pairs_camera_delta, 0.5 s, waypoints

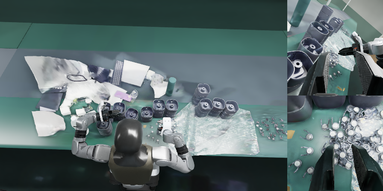R 130 209 1120, -3 -12 99, 100 2 4, 21. L -144 99 1022, 97 -17 19, 24 36 -90, 32. Camera 1141, 2 -53 -85

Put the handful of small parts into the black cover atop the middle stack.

R: position x=-36 y=-11 z=+52 rotation rx=-10.4 ry=+2.8 rz=+3.9 grip=-1 | L: position x=+103 y=+11 z=-3 rotation rx=-4.1 ry=+10.8 rz=+15.7 grip=-1
